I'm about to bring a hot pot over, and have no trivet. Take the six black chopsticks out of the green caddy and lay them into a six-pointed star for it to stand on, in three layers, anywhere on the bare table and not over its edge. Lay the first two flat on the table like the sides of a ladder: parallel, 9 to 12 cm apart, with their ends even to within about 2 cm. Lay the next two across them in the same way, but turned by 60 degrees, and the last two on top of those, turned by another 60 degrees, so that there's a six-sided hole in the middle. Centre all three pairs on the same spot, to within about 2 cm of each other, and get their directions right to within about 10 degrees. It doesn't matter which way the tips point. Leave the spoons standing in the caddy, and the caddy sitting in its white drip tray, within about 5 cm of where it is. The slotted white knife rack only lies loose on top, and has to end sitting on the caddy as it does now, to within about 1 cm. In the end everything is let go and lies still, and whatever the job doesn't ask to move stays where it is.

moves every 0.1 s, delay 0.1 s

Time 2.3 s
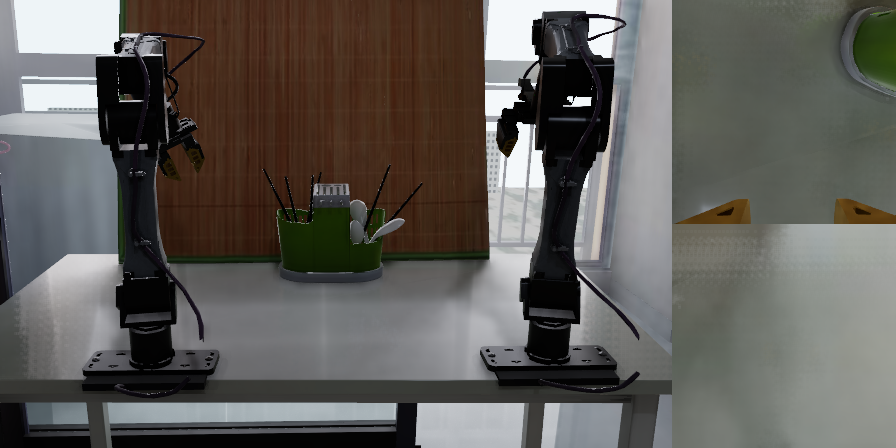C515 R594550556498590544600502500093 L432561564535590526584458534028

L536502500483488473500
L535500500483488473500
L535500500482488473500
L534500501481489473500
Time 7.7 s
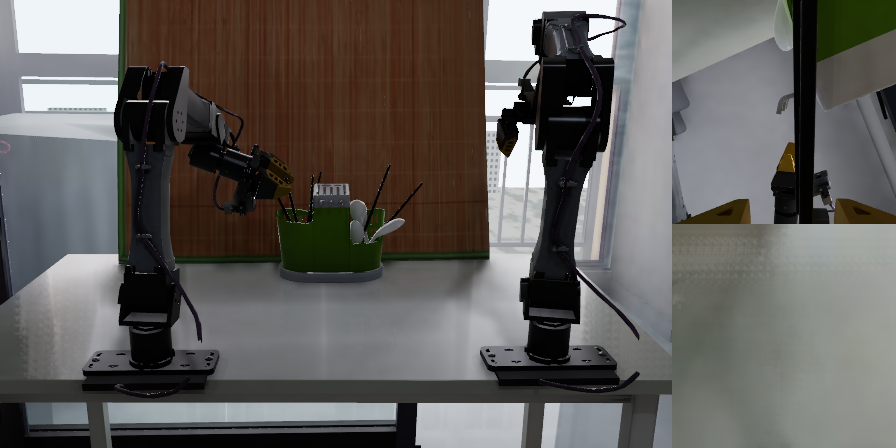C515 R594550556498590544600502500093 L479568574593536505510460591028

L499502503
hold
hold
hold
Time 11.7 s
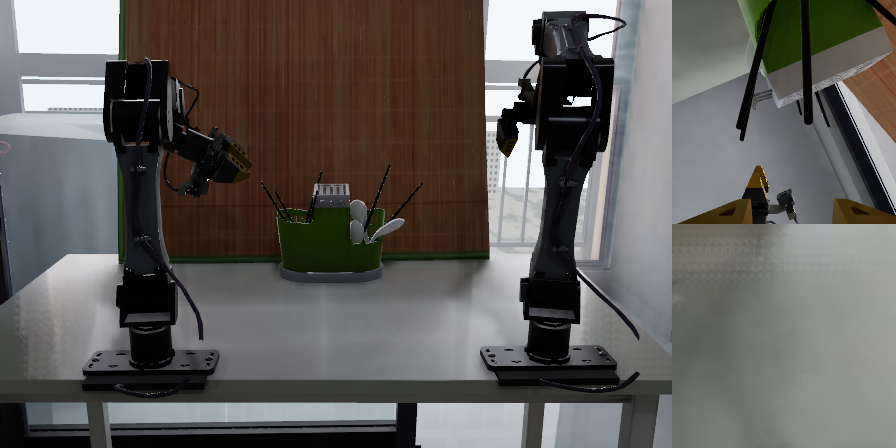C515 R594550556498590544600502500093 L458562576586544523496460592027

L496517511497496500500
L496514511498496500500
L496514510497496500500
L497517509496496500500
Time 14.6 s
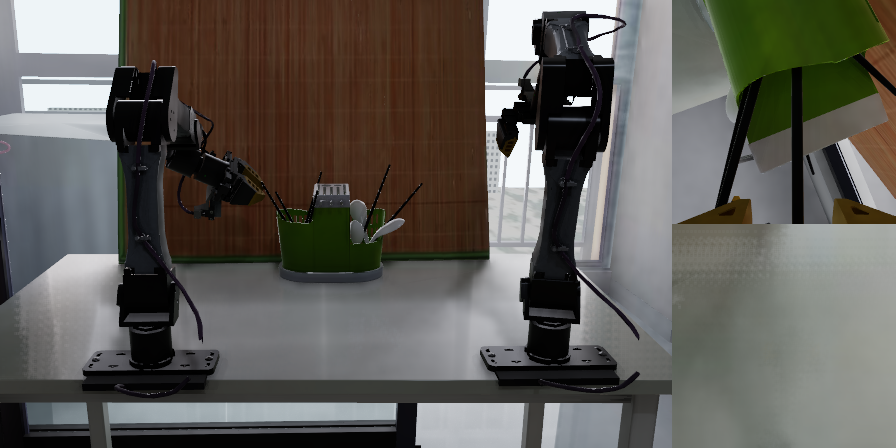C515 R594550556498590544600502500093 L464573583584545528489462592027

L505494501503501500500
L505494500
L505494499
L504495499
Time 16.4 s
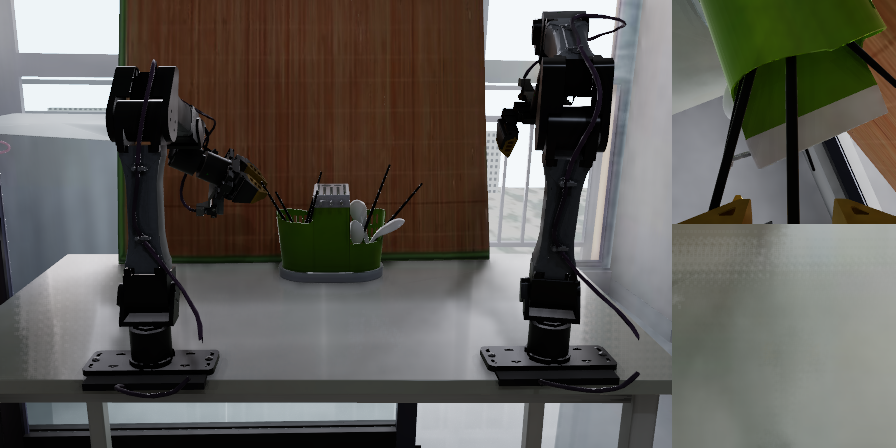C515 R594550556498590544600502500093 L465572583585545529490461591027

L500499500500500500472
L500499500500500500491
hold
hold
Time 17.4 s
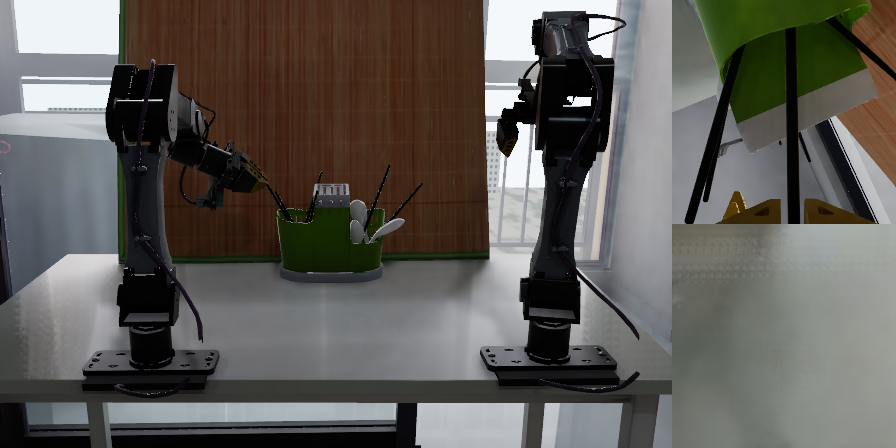C515 R594550556498590544600502500093 L465565583585545529491458590005

L487463479500505503496
L483460471500505504496
L483460463499505505496
L486461455500505508496
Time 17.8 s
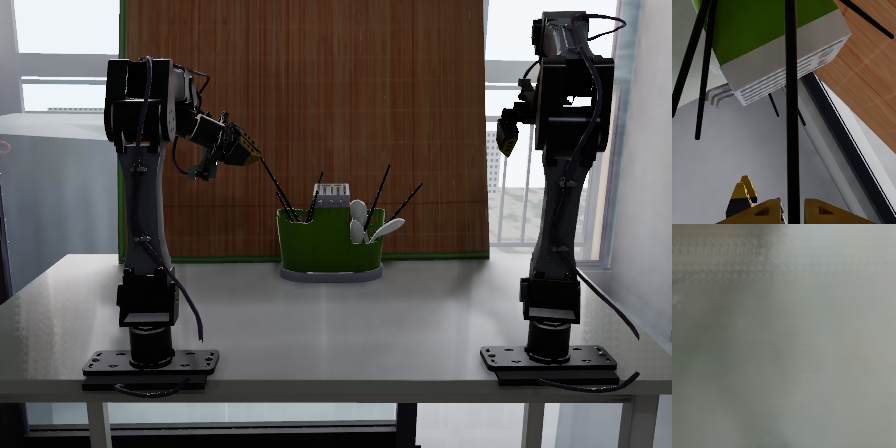C515 R594550556498590544600502500093 L461550579583547529497451587005

L489463452501505510496
L496467449503504512496
L500470449504504514496
L501486463500502510496
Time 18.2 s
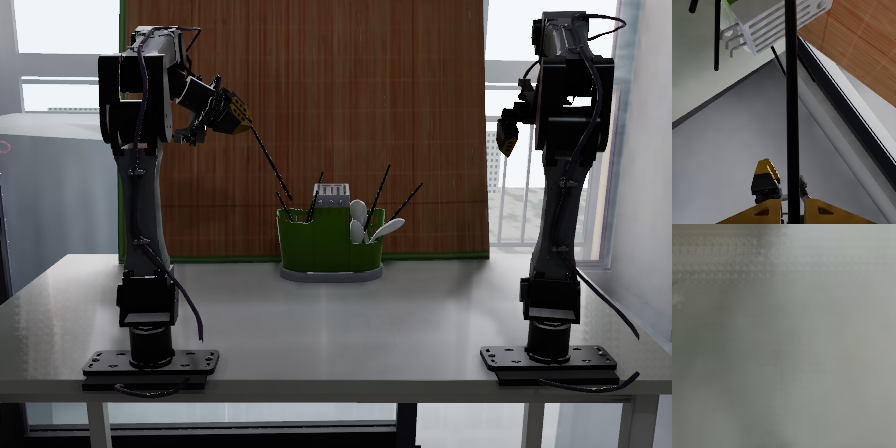C515 R594550556498590544600502500093 L459534566579552532506442581005

L500499479497502506496
L498512492493501503496
L498516500493501502496
L498514502494501502496
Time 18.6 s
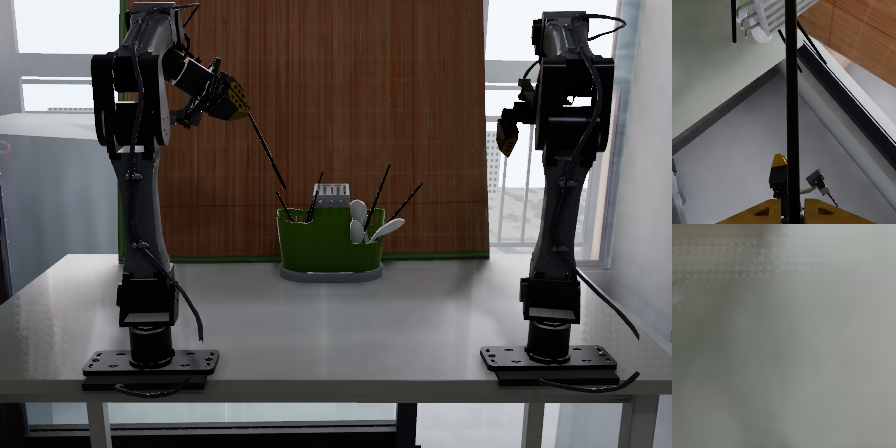C515 R594550556498590544600502500093 L460530560577555532509440580005

L498513503495501501496
L499511503495500501496
L499509503496500500496
L499505501
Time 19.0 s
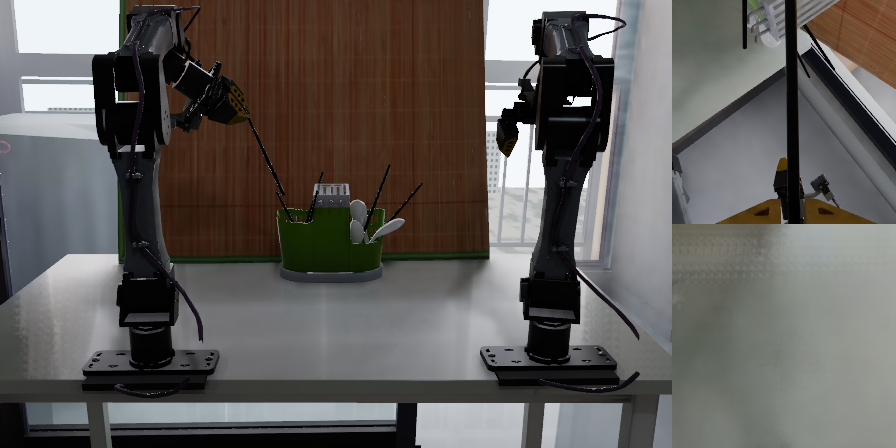C515 R594550556498590544600502500093 L459532561577557530510443581005

L500503500
L500503500
hold
hold
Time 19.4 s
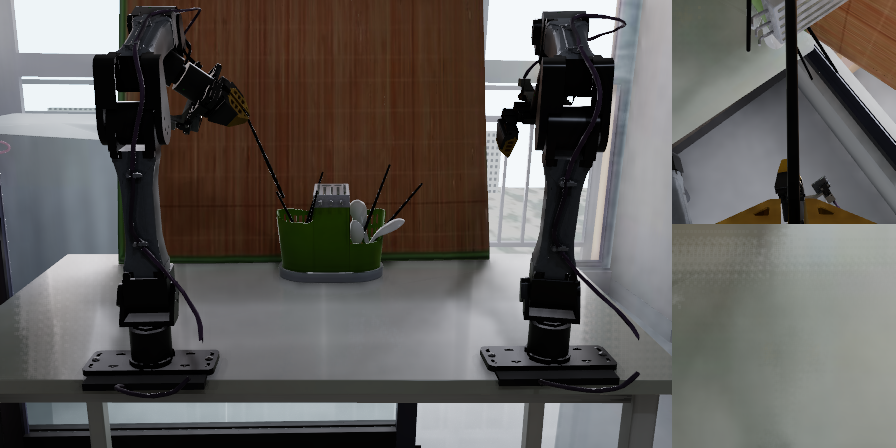C515 R594550556498590544600502500093 L459533561577557529510444582005

hold
hold
hold
hold
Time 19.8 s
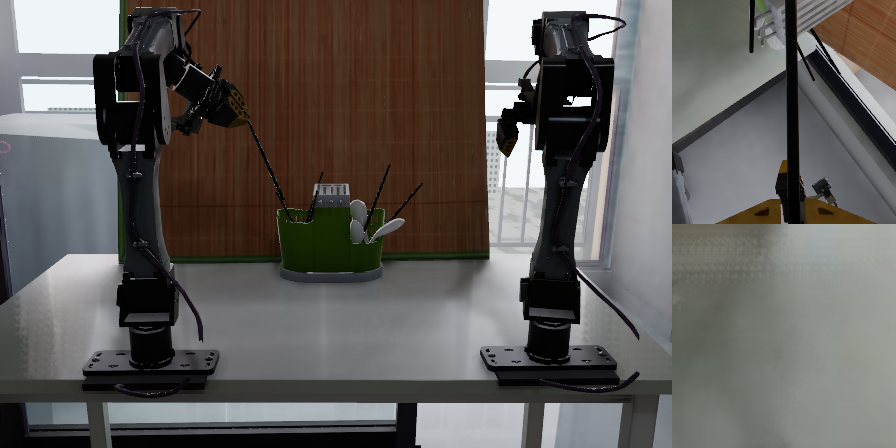C515 R594550556498590544600502500093 L459534561577557529511445583005

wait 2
L507492492503502502496
L515485483505504504496
L522481473507506507496
L525476464510506509496
L524474459511505510496
L515478467509502508496
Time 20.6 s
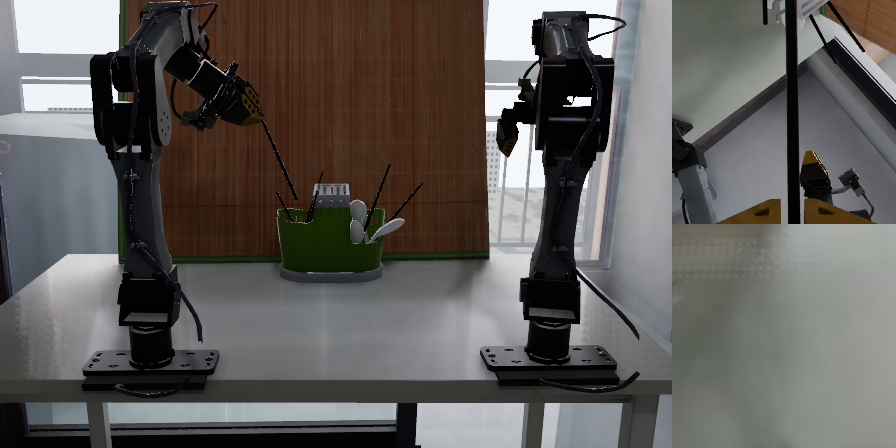C515 R594550556498590544600502500093 L469531552576561524523441577005

L509490469507502511496
L507503468505502515496
L508507466504503516496
L508517472504504518496
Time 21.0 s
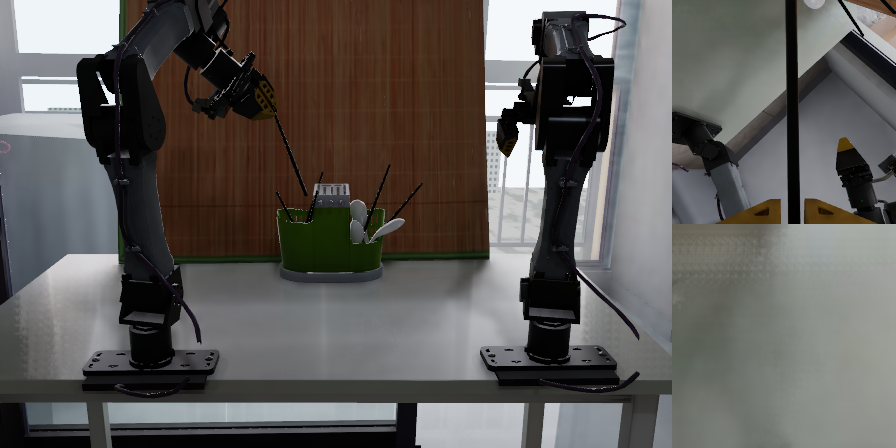C515 R594550556498590544600502500093 L475530542571568521536440572005

L506528481504503520496
L504527492503502518496
L504529499505502517496
L506529504508502517496
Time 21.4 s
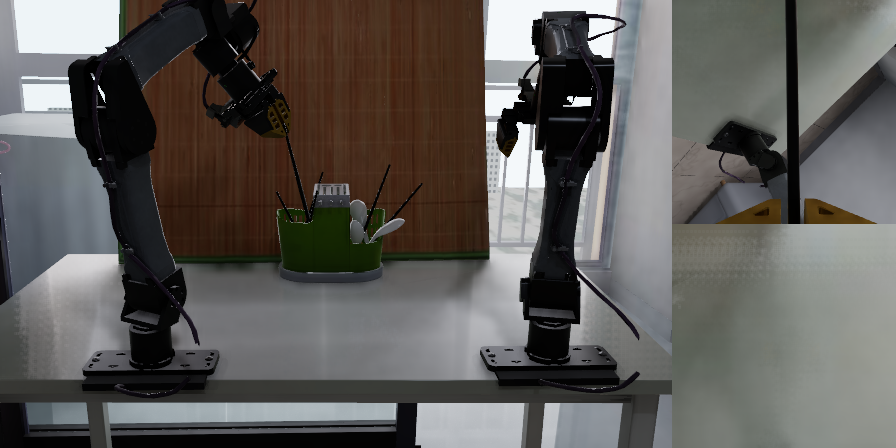C515 R594550556498590544600502500093 L479539535559579515552448568005

L509530504508503516496
L512529505511504515496
L513529507514504515496
L512526507514503513496
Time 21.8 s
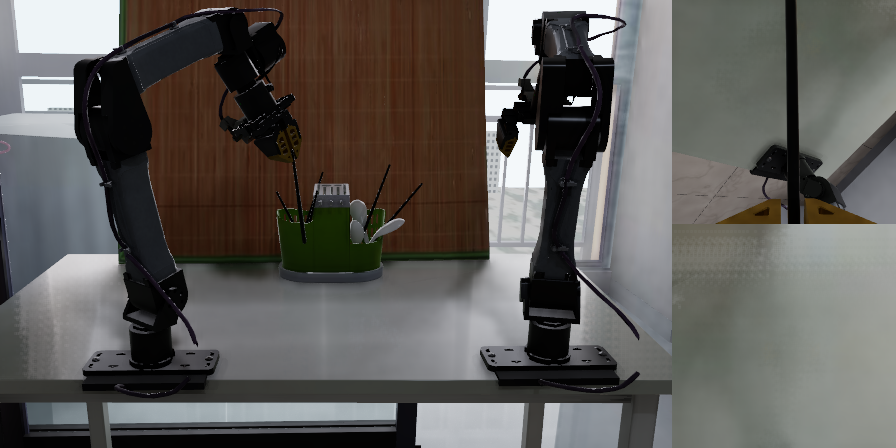C515 R594550556498590544600502500093 L483551531546588511567457560005

L513525505516503513496
L514525505518503513496
L513521504517502511496
L512521504518502510496
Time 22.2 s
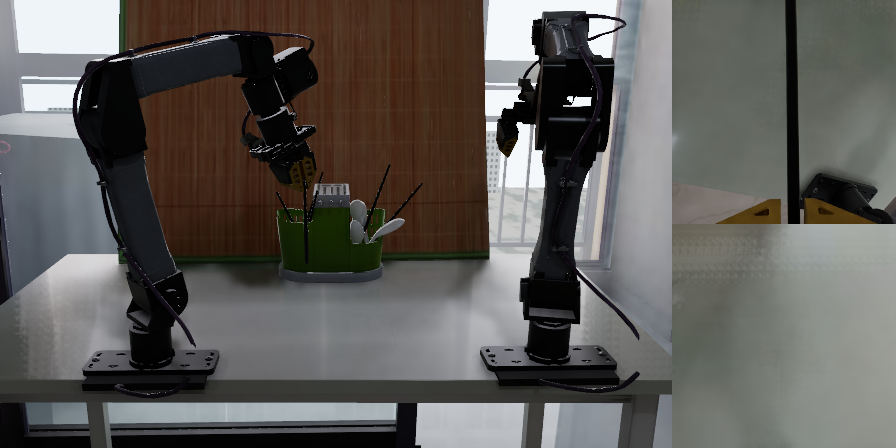C515 R594550556498590544600502500093 L488563526533593514580464549005

L513522505520502510496
L512520504518502509496
L513521504519502509496
L514524504520502509496
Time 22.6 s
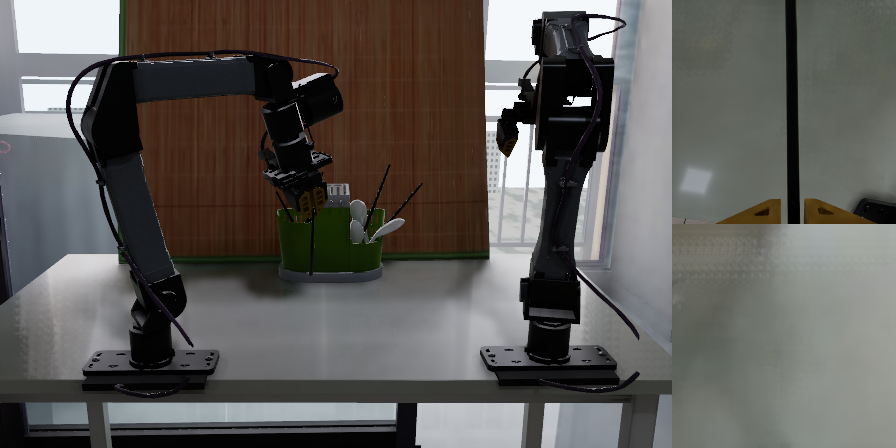C515 R594550556498590544600502500093 L491571523524594523587469538005

L513524504519502509496
L513526504520503509496
L513526505522503508496
L512522504520502506496
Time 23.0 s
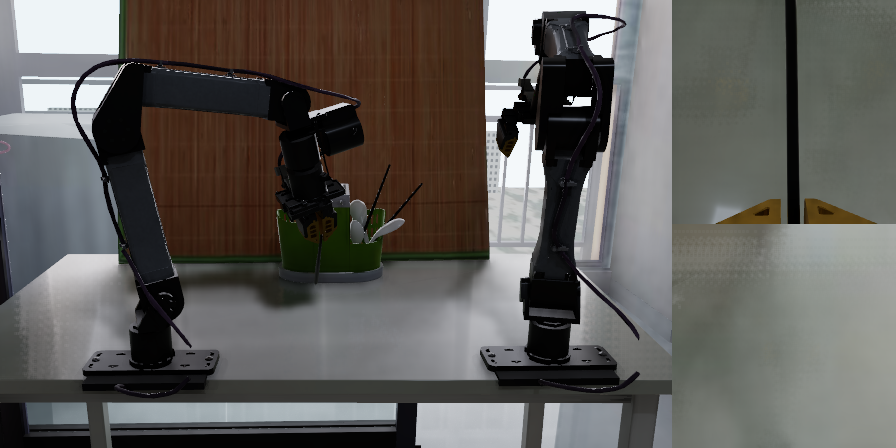C515 R594550556498590544600502500093 L494583518515593533594476525005

L512524504521503507496
L513524504523504507496
L510519505520503505496
L510521504522504505496
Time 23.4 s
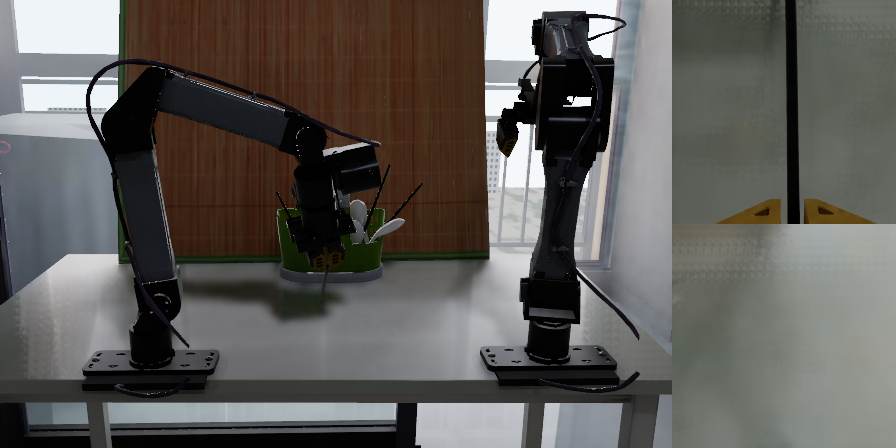C515 R594550556498590544600502500093 L497594514508589544598484513005

L510522503524505505496
L509517503521504504496
L509518501522506504496
L510520498523507503496
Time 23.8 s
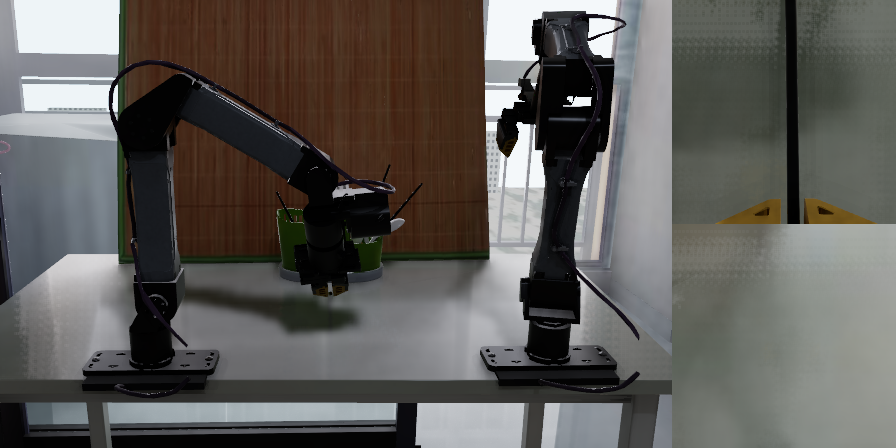C515 R594550556498590544600502500093 L498602513506583556599490504005

L510524493526510505496
L509523492526510504496
L509512497521507500496
L508508501516504497496
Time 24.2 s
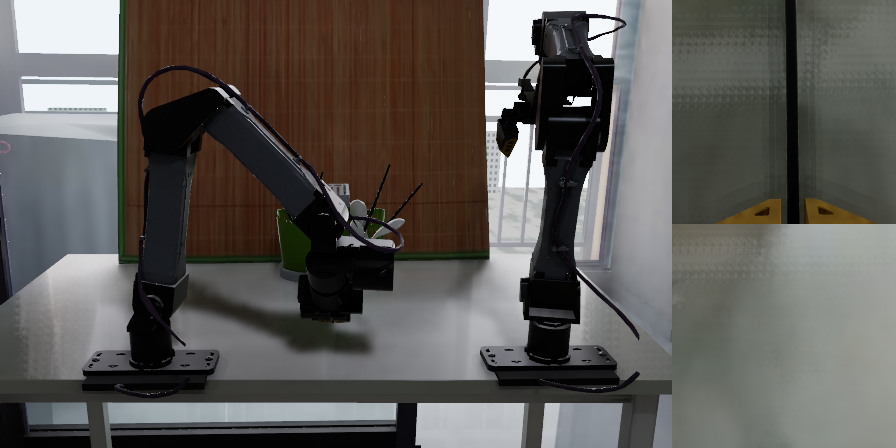C515 R594550556498590544600502500093 L499613508508570571599500489005

L508506504513502496496
L506507504512502497496
L504507503511502498496
L504505502510502498496
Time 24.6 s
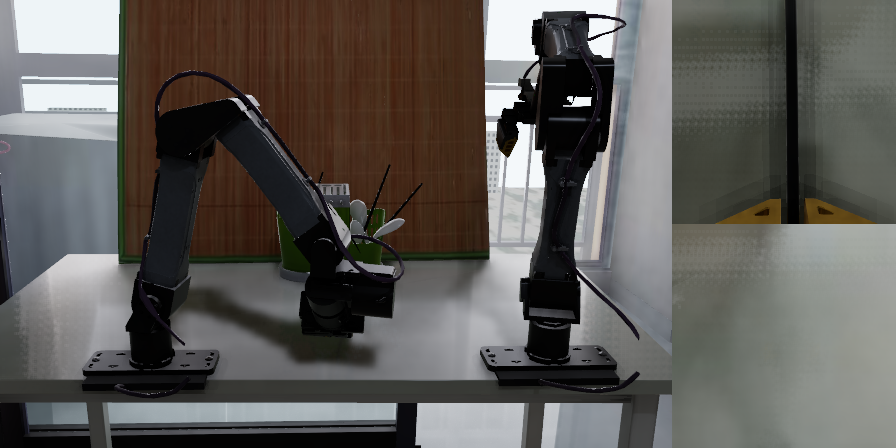C515 R594550556498590544600502500093 L500617508510565575599500486004

L504504501509502498496
L503505501508502498496
L502505501507501498496
L502506501507501499496
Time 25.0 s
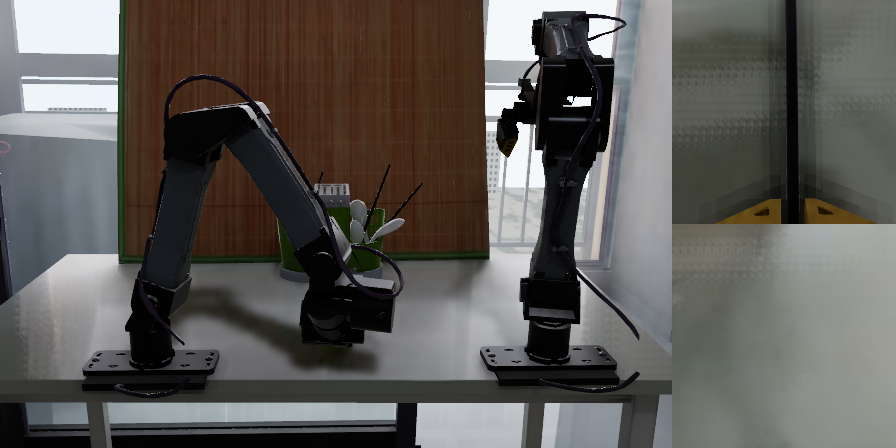C515 R594550556498590544600502500093 L501619507512561578599500484004

L502504501506501499496
L501502501505501499496
L501499500504501499496
L501499500503500499496
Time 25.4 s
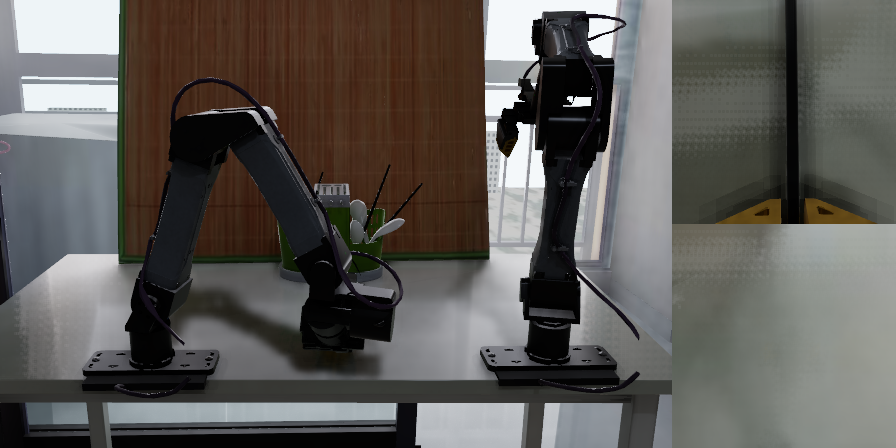C515 R594550556498590544600502500093 L501620507513560579599500484004

L501499500503500499496
L501498500503500499524
L501497500503501499524
L500490501503500500517
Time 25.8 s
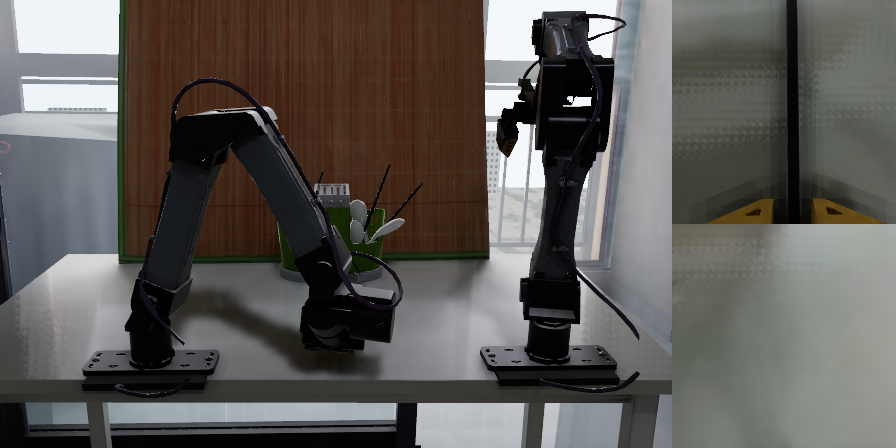C515 R594550556498590544600502500093 L501620507513559580599500484027

L500482502
L498468507499498498500
L496453512496497495500
L495443520490495490500
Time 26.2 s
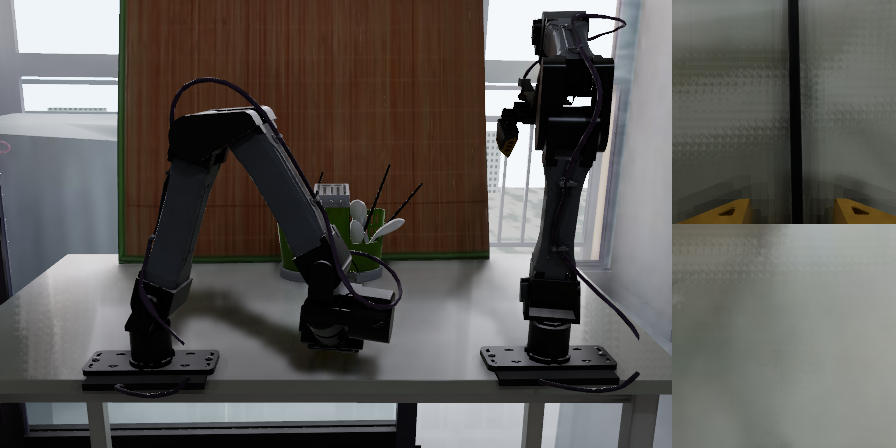C515 R594550556498590544600502500093 L501617507514560579599497484027

L490443527486493488500
L485453531483493489500
L482463530481494491500
L480471528480496490500
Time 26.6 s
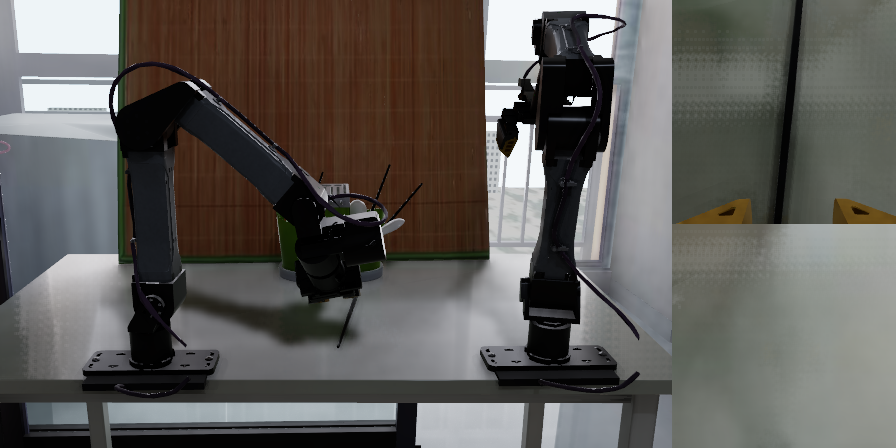C515 R594550556498590544600502500093 L500600517519568571597477497027

L480474527479497489500
L481475525480498487500
L481476523480499486500
L483477522480500484500
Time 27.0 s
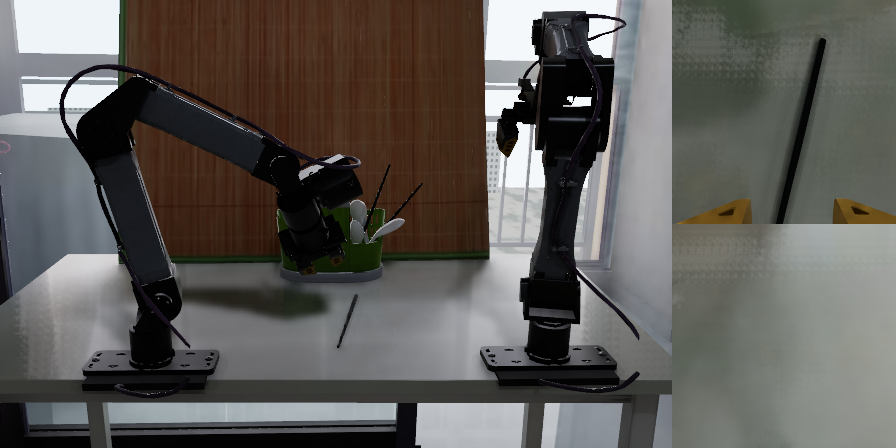C515 R594550556498590544600502500093 L493593528522578558593464512027

L484475521480501482500
L487471520481501479500
L489467520482502477500
L491464519484502475500
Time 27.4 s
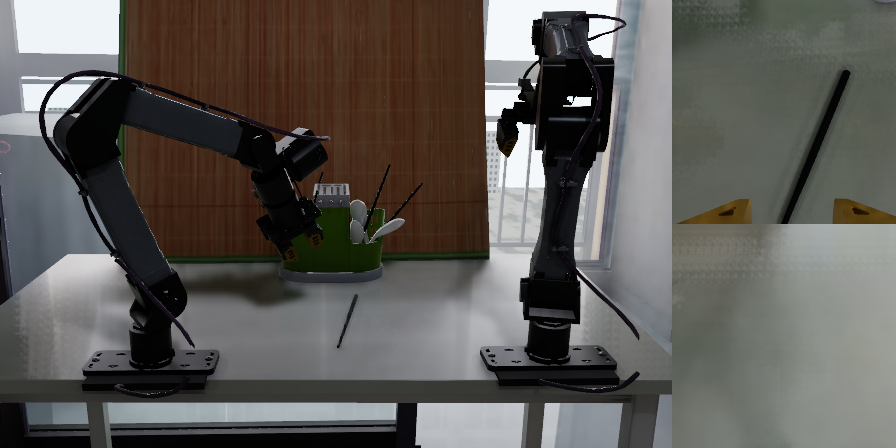C515 R594550556498590544600502500093 L484590538530585544584455530027

L491463518485502474500
L490463517486503473500
L490462517487503473500
L490465517488503473500
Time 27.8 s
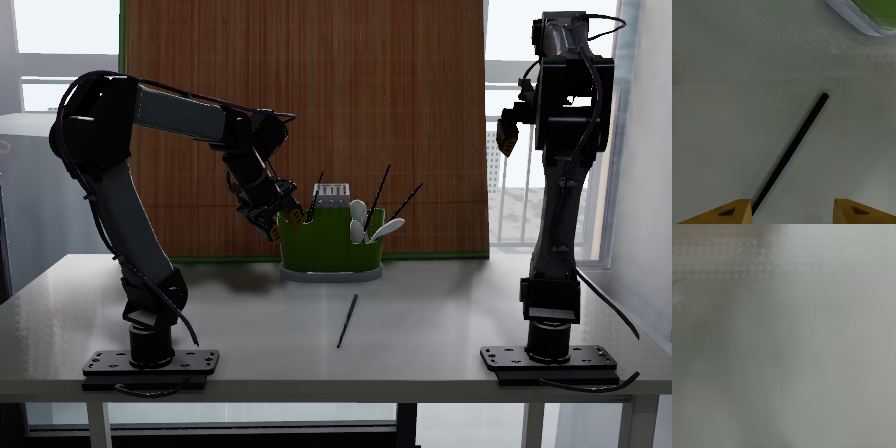C515 R594550556498590544600502500093 L477583548545583533570444545027

L491468517487503473500
L490470516487502472500
L489468516488502471500
L488467516490501471500
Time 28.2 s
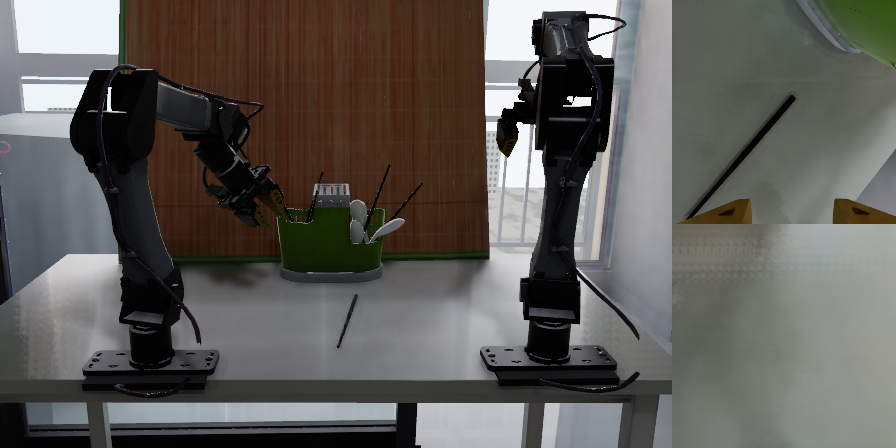C515 R594550556498590544600502500093 L470580556560576524553440560027

L488466516491501471500
L489467517491500470500
L489468517492500471500
L495471509495501477500
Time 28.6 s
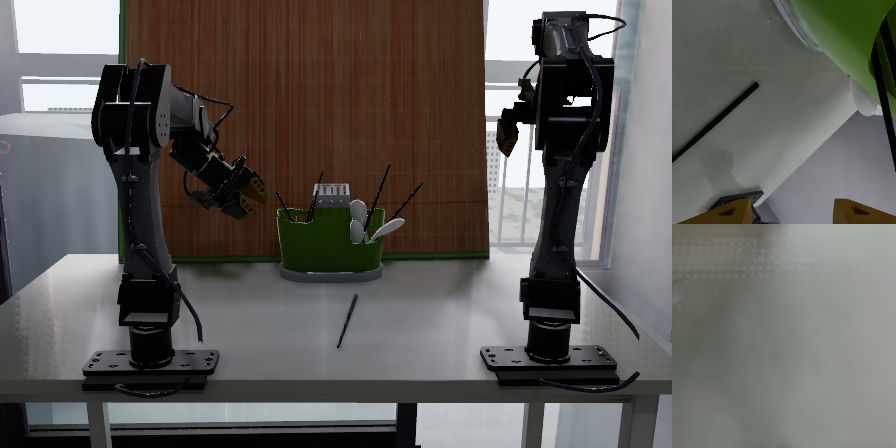C515 R594550556498590544600502500093 L463576564575563518534439571027

L496472508496500478500
L497472508497500479500
L494473512496498479500
L496476509499499483500
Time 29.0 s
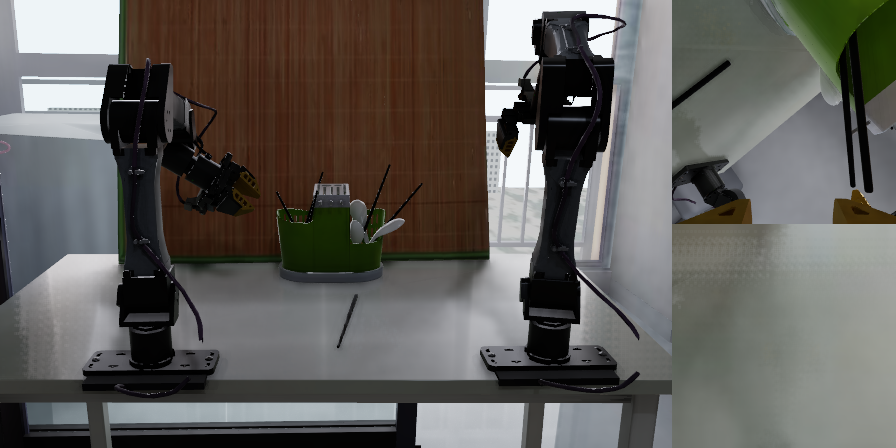C515 R594550556498590544600502500093 L461575568583553516523441577027

L502478506500500486500
L507479505501500487500
L508481507501499488500
L508483508501499488500
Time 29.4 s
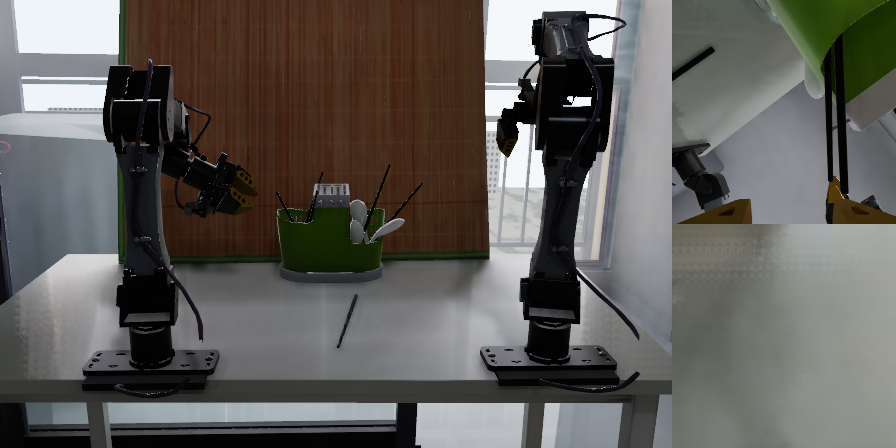C515 R594550556498590544600502500093 L461574569587547515518442580027

L508485509501499489500
L509488509501499489500
L509489507501500490500
L507489504501501491500
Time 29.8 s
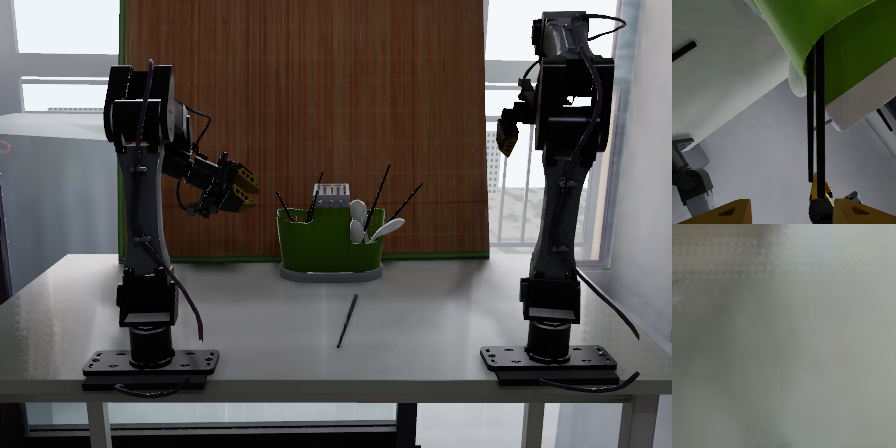C515 R594550556498590544600502500093 L462573571588544517513443581027

L505488502502501492500
L504487501502501493500
L504487500503501493500
L504487500503502493500
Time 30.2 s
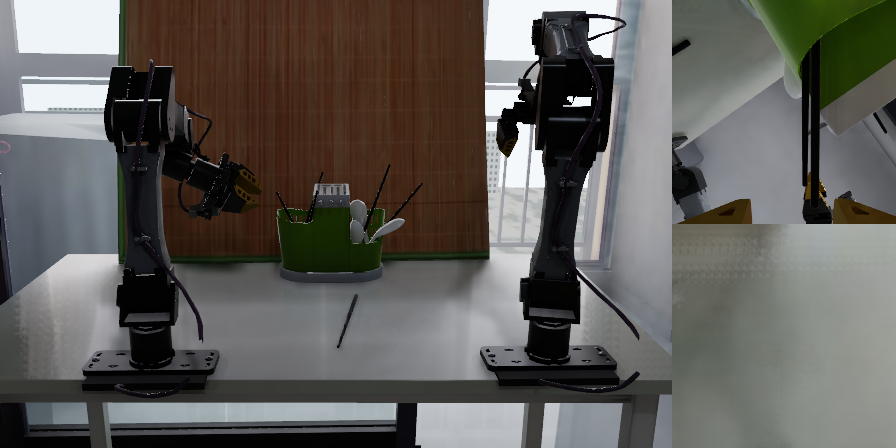C515 R594550556498590544600502500093 L463573572589542517512443581027

L503488499503502494500
L502490499502501496500
L501493500502501498500
L500495500
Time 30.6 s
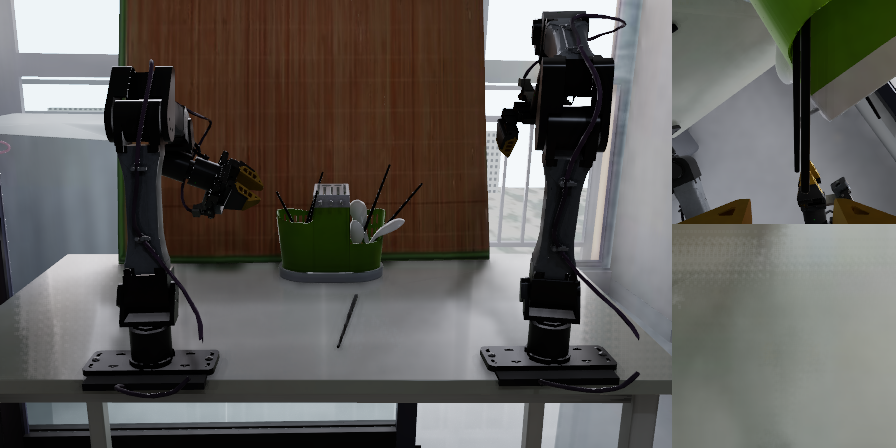C515 R594550556498590544600502500093 L464571572591538516510442581027

L500496500
L499497501
L499498501
L499498501
L499498501
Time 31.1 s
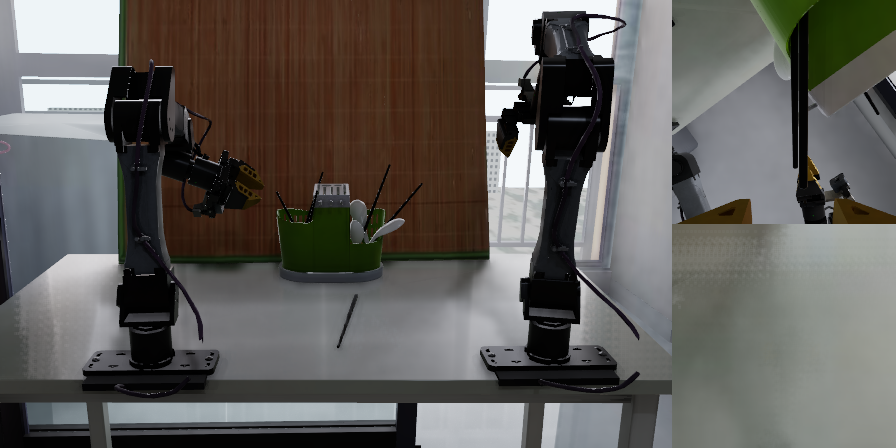C515 R594550556498590544600502500093 L464571572591537516510442581027

L499498501
L499498501
hold
hold
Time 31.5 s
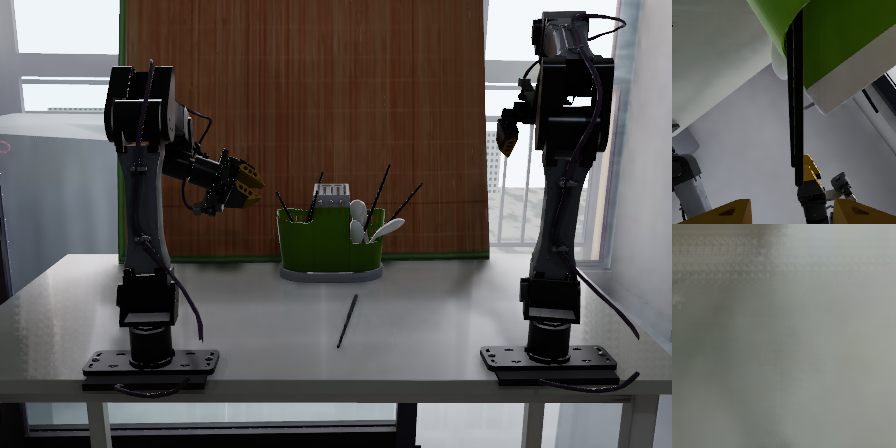C515 R594550556498590544600502500093 L464570572591537516510440579027

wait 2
L508503502
L515505504
L519507505500499500500
L518509504
L513509504
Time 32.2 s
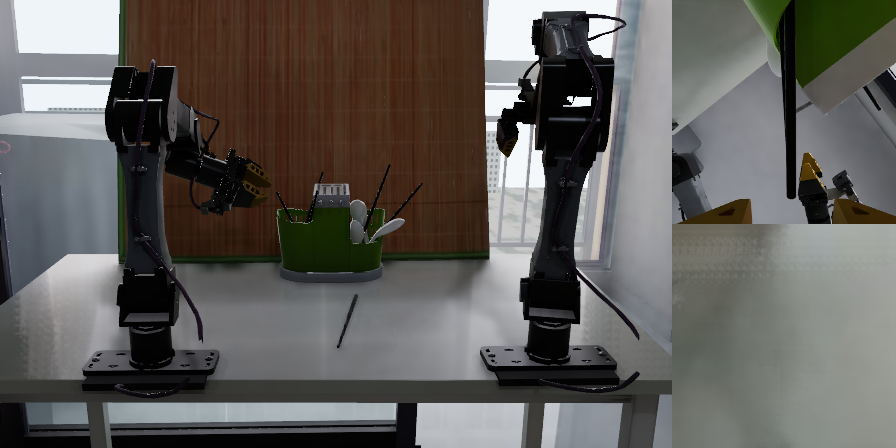C515 R594550556498590544600502500093 L469571573592536515511440579027

L510507505501497501500
L509506505502497501500
L509506504501498502500
L509506504
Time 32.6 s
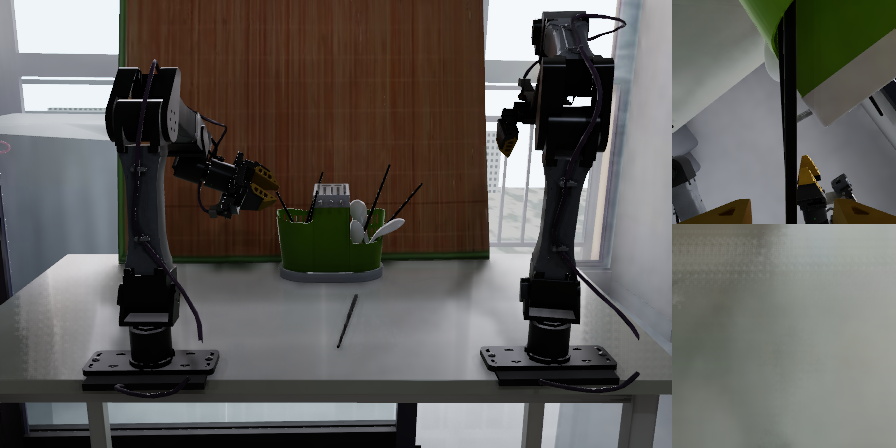C515 R594550556498590544600502500093 L472572574592535515510440579027

L508506504
L506507503501498502500
L503507502501497502500
L501508501500497502500
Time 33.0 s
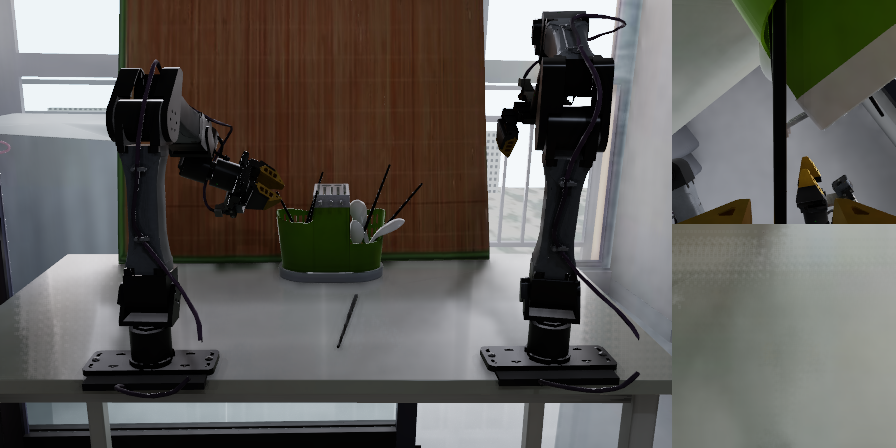C515 R594550556498590544600502500093 L474572575592535516510439578027

L500507500
L501505500
L501505500
L501504500
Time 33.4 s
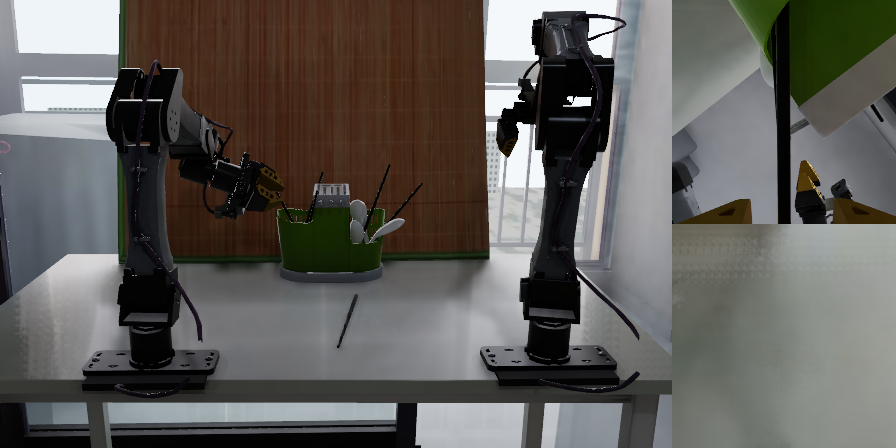C515 R594550556498590544600502500093 L474573575592536517510440579027

hold
hold
hold
hold
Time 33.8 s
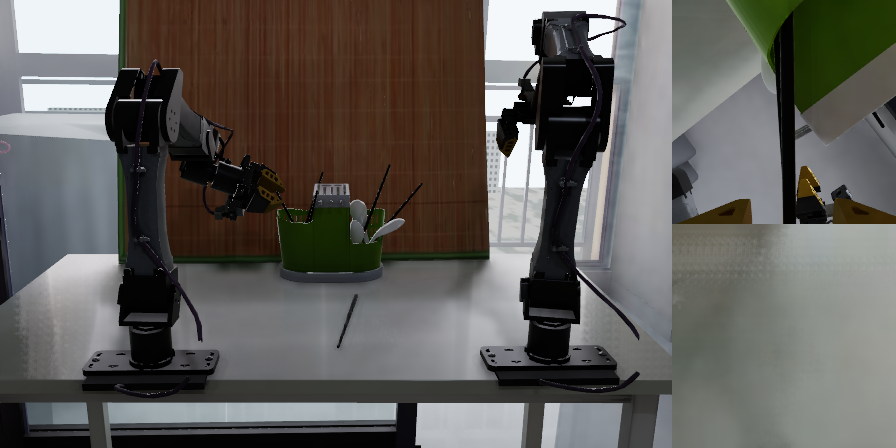C515 R594550556498590544600502500093 L474574575591537518509439579027

hold
hold
L500500499500501499472
L500500499500501499472
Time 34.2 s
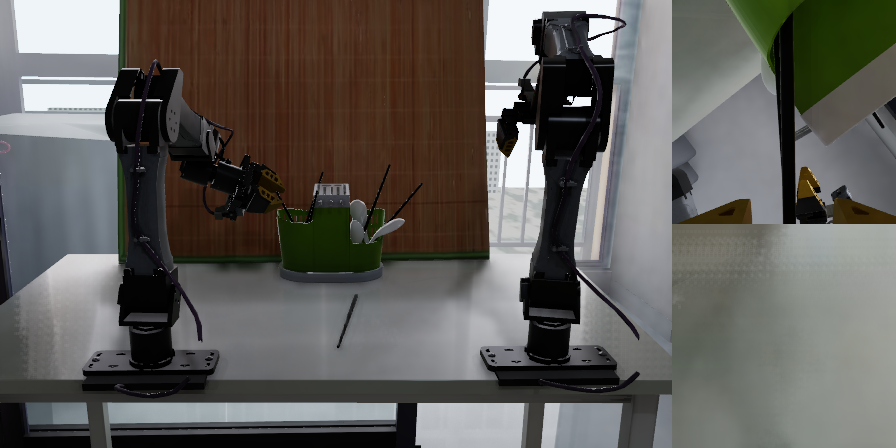C515 R594550556498590544600502500093 L474574575591537518509439579009

L500500499500501499491
hold
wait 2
L499494497500501500496
L498488495500502501496
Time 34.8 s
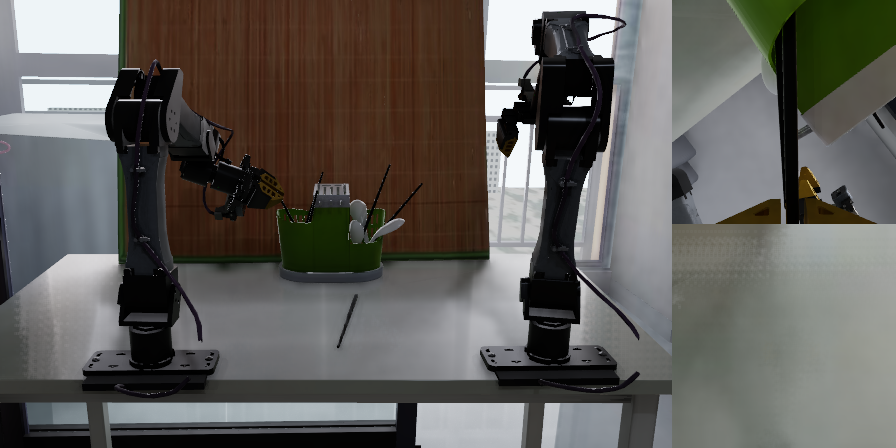C515 R594550556498590544600502500093 L474574575591537518509439579005

L496478491501503501496
L494468488501504502496
L492457481502505503496
L490451474502506504496
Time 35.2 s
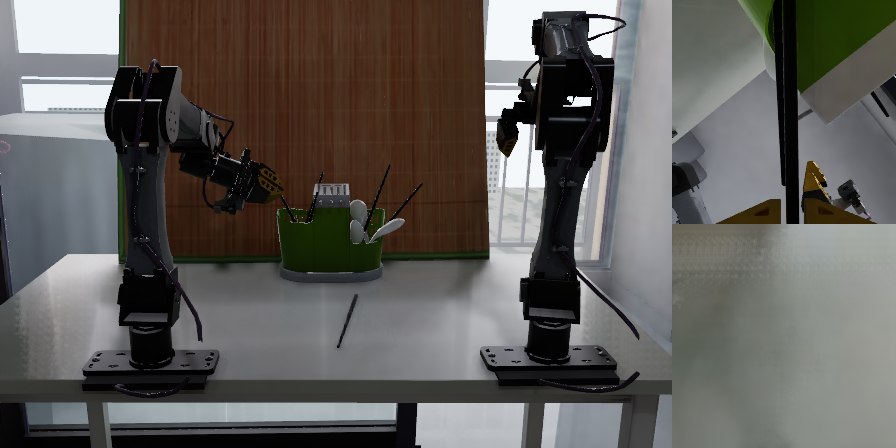C515 R594550556498590544600502500093 L474568573591539515514438577005

L487448463502506507496
L486449454502506509496
L487455445503506513496
L488460439505506516496
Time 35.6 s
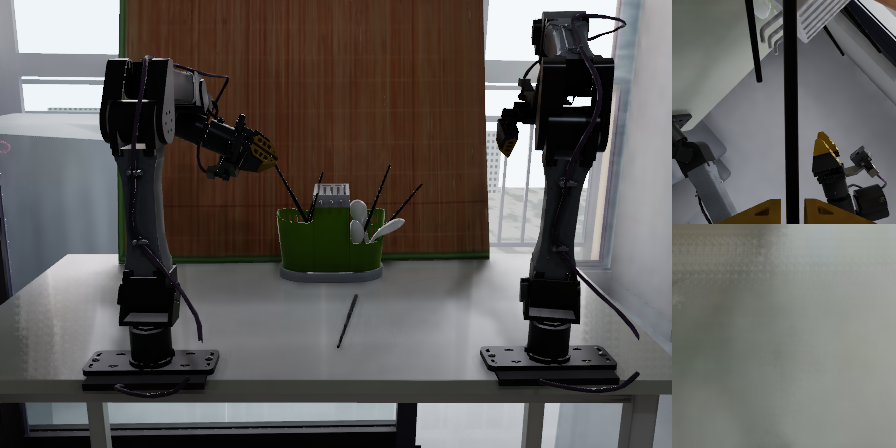C515 R594550556498590544600502500093 L471550563589543513523432570005

L490474447504504515496
L493486459503503513496
L494497472500502510496
L496500480500502509496
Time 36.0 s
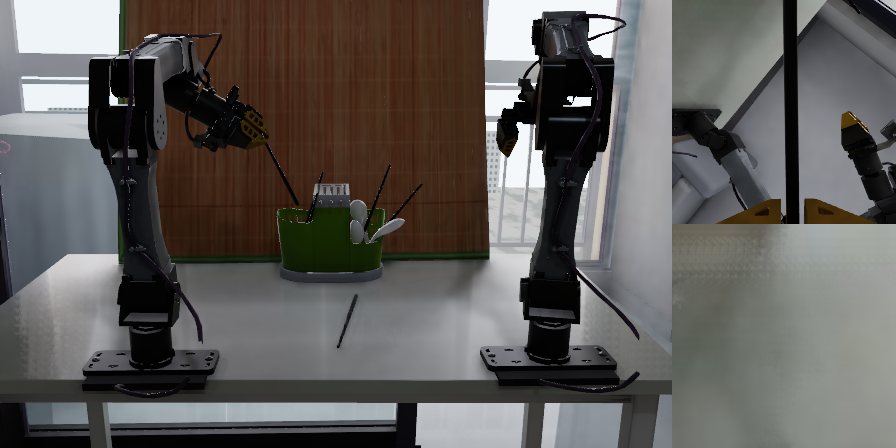C515 R594550556498590544600502500093 L469542550585551513532430563005

L497498485501501508496
L497495486502501507496
L497493487503501506496
L497493488502500505496
